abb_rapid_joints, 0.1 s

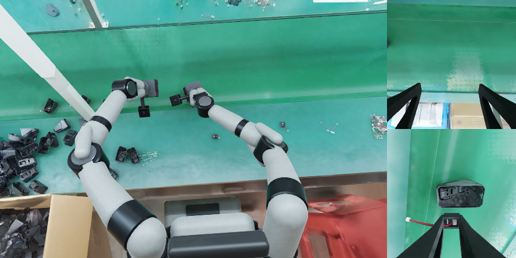R joints -45 7 -59 -67 -35 32 -48, 592 24 51, 43 11 -90, 87 24 44, 19. L joints -66 35 -67 -65 -76 -39 -27, 586 224 135, 47 1 -88, -3 100 0, 75. Camera 39 36 1120, 34 0 -94, -5 -100 -1
T_ROB_R: MoveAbsJ [-44.9,6.9,-59.2,-67.2,-34.9,32.1,-48.4], vmax, fine, tool0;
T_ROB_R: g_MoveTo 18.7;
T_ROB_L: MoveAbsJ [-65.8,35.1,-67.1,-65.3,-76.4,-39.3,-26.7], vmax, fine, tool0;
T_ROB_L: g_MoveTo 75.0;

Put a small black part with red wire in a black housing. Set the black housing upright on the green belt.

T_ROB_R: MoveAbsJ [-44.6,5.1,-58.4,-64.8,-36.0,31.2,-47.5], vmax, fine, tool0;
T_ROB_R: g_MoveTo 11.5;
T_ROB_L: MoveAbsJ [-66.1,35.4,-67.0,-65.4,-76.6,-39.5,-26.3], vmax, fine, tool0;
T_ROB_L: g_MoveTo 75.7;
